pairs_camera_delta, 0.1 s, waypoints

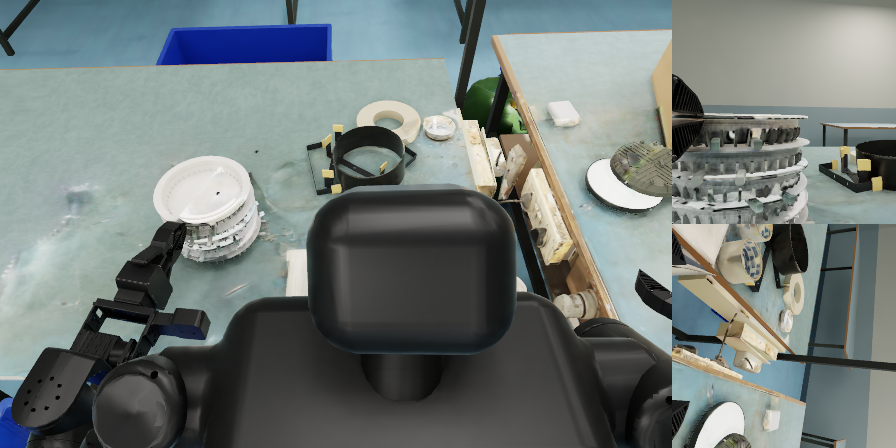R 497 54 740, -37 -50 78, 91 -36 20, 94. L -280 8 829, 21 -76 61, 3 63 78, 4. Camera 769, -3 -63 -78

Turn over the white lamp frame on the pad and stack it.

L: position x=+2 y=+2 z=+3 rotation rx=+0.6 ry=+0.9 rz=+0.3 grip=-4
